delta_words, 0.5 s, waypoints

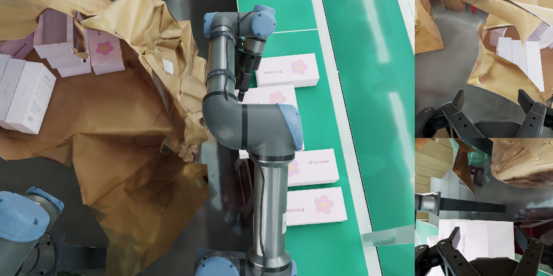R 42 1193 550, -29 58 -76, -4 79 62, 88. L -838 801 401, 2 87 49, 100 2 -7, 87. Camera 1228, -5 95 32, 100 6 0

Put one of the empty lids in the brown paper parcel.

R right 1 down 7 near 10 tipaway 0 L right 0
